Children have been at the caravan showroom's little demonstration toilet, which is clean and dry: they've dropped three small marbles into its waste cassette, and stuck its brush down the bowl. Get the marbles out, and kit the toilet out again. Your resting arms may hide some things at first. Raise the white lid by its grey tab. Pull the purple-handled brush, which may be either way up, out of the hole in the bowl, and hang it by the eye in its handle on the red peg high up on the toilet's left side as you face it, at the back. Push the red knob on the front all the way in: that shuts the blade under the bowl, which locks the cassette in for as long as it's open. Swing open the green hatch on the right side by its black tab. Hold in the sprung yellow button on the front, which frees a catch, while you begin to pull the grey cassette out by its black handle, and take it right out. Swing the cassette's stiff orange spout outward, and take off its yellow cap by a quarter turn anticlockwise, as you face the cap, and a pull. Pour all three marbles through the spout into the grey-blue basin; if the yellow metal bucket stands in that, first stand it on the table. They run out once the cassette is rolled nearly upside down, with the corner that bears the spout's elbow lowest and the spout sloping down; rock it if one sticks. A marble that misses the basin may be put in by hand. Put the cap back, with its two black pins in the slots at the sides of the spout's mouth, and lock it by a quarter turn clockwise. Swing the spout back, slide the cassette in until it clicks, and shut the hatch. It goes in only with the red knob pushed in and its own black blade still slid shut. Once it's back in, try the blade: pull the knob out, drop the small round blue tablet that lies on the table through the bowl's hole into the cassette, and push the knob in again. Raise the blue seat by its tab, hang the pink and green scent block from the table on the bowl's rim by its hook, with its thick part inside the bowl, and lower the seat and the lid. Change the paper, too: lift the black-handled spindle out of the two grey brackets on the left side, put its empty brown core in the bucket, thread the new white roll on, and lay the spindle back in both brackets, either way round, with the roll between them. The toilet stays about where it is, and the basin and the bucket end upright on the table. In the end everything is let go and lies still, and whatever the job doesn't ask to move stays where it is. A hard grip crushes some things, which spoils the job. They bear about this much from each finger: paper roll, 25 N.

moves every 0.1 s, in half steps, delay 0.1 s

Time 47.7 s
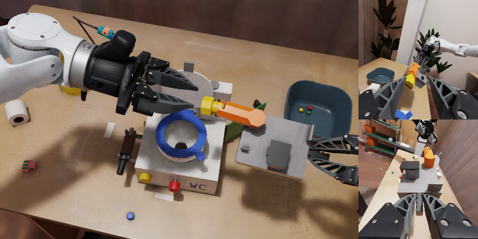C558 R554642322424549542527465590012e598602216 L506626338596516476481469407046e387597302

R499500496502496510490 L501500498421490520509
R499500496502496510490 L501500496421490522506
R499500494502496510490 L501502498431490520500
R499498494502496510490 L501500498438492518500
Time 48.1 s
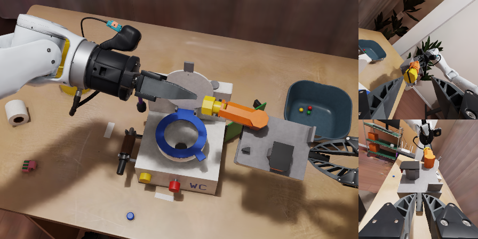C558 R554641321419542541527465590012e598604216 L505625338595515474498416446057e388598302

R499500496502498508490 L501500498467498508500
R501500498 L502500500494500501500
hold
hold
